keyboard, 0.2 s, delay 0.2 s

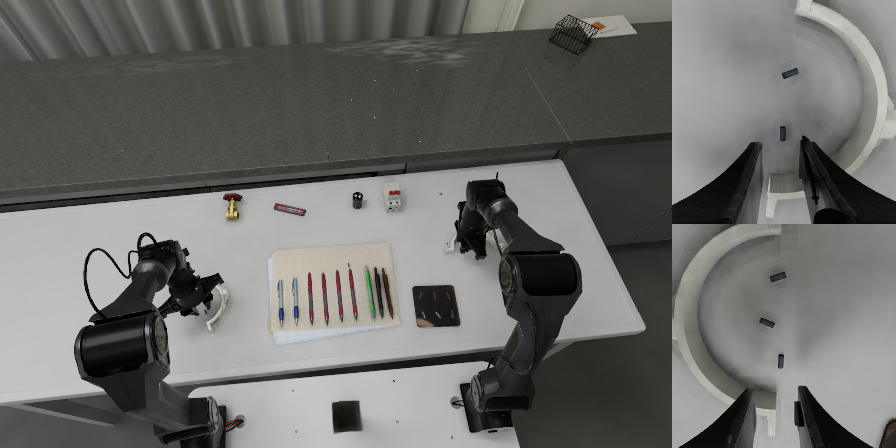R 292 894 483, -1 100 2, 14 2 -99, 19. L -331 902 332, 0 100 0, 82 0 57, 21. Camera 942, -2 85 52, 100 2 0

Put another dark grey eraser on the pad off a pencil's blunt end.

R> x1
